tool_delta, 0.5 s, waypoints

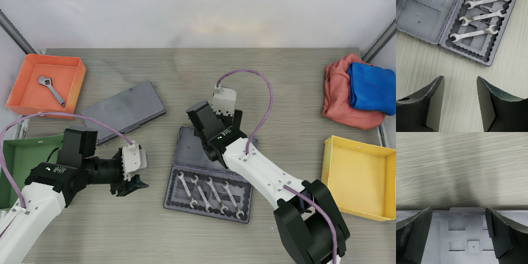R 55 816 335, 13 72 68, 98 0 -18, 72. L -141 737 170, 80 59 14, 21 -5 -98, 45. Camera 863, 0 93 37, 100 0 0

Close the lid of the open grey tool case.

R493505504500499498490 L500500500500500500499
